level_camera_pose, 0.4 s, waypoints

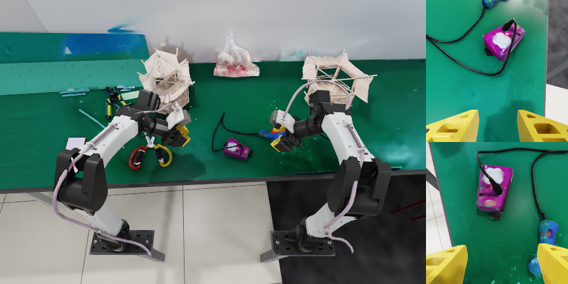R 223 776 444, -65 75 16, 25 1 97, 56. L -95 782 453, 77 63 9, 26 -18 -95, 30. Camera 929, 0 88 48, 100 0 0
R556694361435575516525501597056 L476695363577563509526482405030

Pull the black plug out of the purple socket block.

R547699365428569499491492599047 L493699368585552488491491401015
